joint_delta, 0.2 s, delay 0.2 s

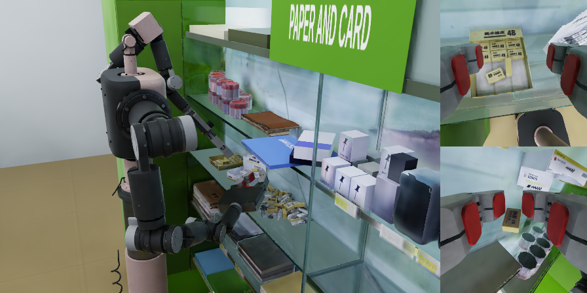R joints 93 -83 39 69 9 28 -17, 462 -39 93, 68 73 7, -70 67 -25, 26. L joints 135 -108 61 115 -44 -30 24, 462 283 80, 64 -14 -76, -15 -99 5, 106. Camera -225 -1331 744, 35 87 -34, 93 -38 0

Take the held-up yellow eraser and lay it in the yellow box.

R500500500500500500500499 L507487434575703395433499
